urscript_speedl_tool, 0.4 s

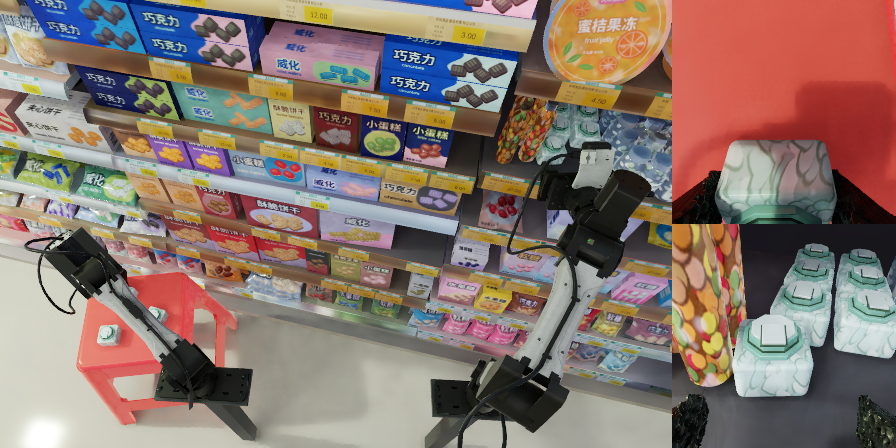R 433 715 585, 3 27 96, 100 -3 -2, 75. L -629 1265 577, 20 98 -4, 31 -2 95, 52. Camera 1315, 0 84 54, 100 0 0

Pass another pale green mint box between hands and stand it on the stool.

speedl(in_tool([-0.011, 0.003, 0.048, 0.07, -0.06, 0.01]), a=5) # right
rq_move(52) # right
speedl(in_tool([0.000, 0.010, -0.015, -0.03, 0.01, 0.01]), a=5) # left
rq_move(60) # left
